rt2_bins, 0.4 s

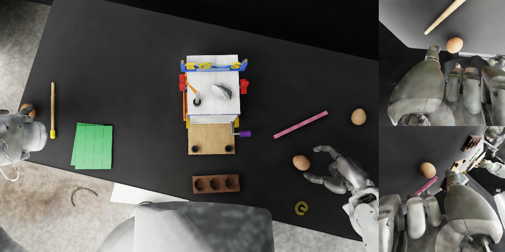R 358 -311 65, 2 61 -79, -96 24 16, 72, tips -57 -55 200, -55 -142 201, -24 -78 96, -5 -82 91, 16 -87 80. L 303 599 68, 37 6 -93, -42 90 -11, 70, tips -54 56 200, -53 138 200, -25 77 99, -5 79 94, 14 83 85. Camera 245 48 1012, 15 4 -99, 24 -97 0

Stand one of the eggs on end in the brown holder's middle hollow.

0 128 133 118 129 129 107 92 130 123 128 130 133 128 128 128 128 128 128 128 128 128 128 128 128 128 128 128 128 59 128 128 128 128 128 128 128 128 128 128 128 128 128 128 128
